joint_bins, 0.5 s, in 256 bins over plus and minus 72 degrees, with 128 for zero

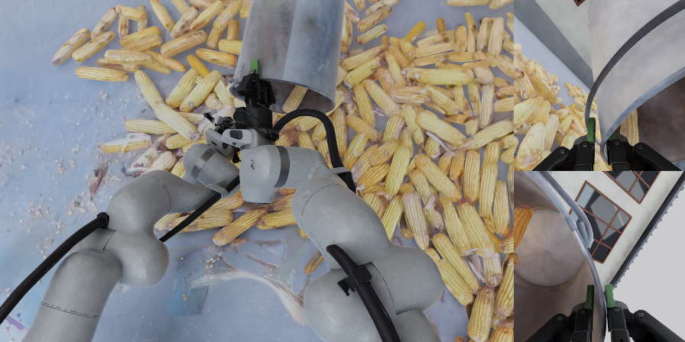R joints 20 43 10 -86 -161 117 33, 825 32 486, 93 12 35, -35 55 76, 12. L joints -8 81 -13 -48 -150 128 118, 905 35 239, 83 -50 23, -47 -42 78, 10. Camera 75 -60 1332, 47 6 -88, 12 -99 0

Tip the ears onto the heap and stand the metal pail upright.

143 123 114 110 129 102 142 1 135 124 119 116 133 113 147 0
